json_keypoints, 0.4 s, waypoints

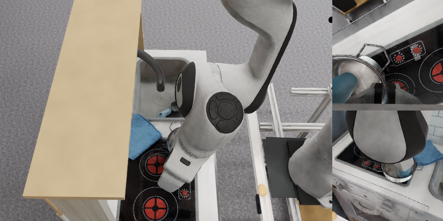R 353 -12 55, 25 -14 -96, 46 89 -1, 7. Camera 379 326 783, 1 -55 -84, -100 -2 0
{"arm": {"points": [323.3, 4.3, 170.0, 346.9, -24.6, 55.1, 359.4, -0.1, 54.8]}}

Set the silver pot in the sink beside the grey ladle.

{"arm": {"points": [288.2, -164.6, 199.6, 321.4, -181.7, 85.2, 323.9, -161.9, 84.7]}}
